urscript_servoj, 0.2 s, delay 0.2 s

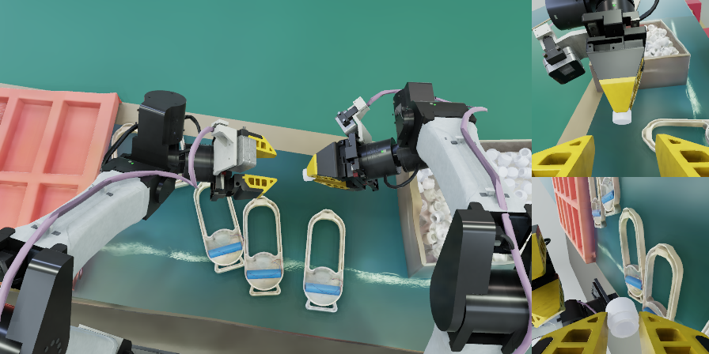R joints 8 119 88 -64 -60 -7, 352 -38 132, -16 85 -50, 11 -48 -87, 20. L joints -7 92 46 7 66 42, 331 39 173, 21 -94 -26, -98 -19 -9, 39. Camera 53 -6 823, 37 7 -93, 17 -98 0
servoj([0.1356, 2.0752, 1.5371, -1.1172, -1.0462, -0.1148]) # right
rq_move(202) # right
servoj([-0.1211, 1.6001, 0.8003, 0.1217, 1.1496, 0.7290]) # left
rq_move(150) # left

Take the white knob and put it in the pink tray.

servoj([0.1552, 1.9821, 1.4907, -1.0370, -1.1285, -0.0458]) # right
rq_move(211) # right
servoj([-0.1147, 1.6331, 0.7878, 0.2470, 1.1869, 0.6563]) # left
rq_move(152) # left
